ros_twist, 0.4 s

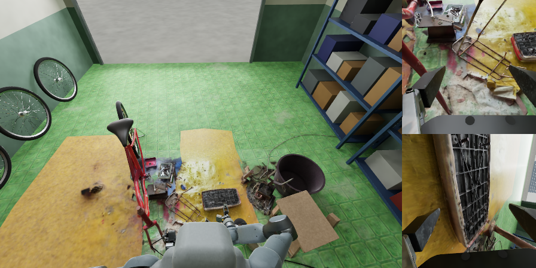R 463 -176 104, 81 5 -58, 58 6 81, 100. L 278 190 265, 81 7 -57, 9 -100 0, 90. Camera -42 2 1548, 67 0 -74, -1 -100 -1

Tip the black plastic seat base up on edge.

right_twist: {linear: {x: 0.002, y: 0.006, z: -0.013}, angular: {x: 0.02, y: 0.00, z: 0.02}}
right_gripper: {position: 0.094}
left_twist: {linear: {x: 0.000, y: 0.000, z: 0.000}, angular: {x: 0.00, y: 0.00, z: 0.00}}
left_gripper: {position: 0.090}
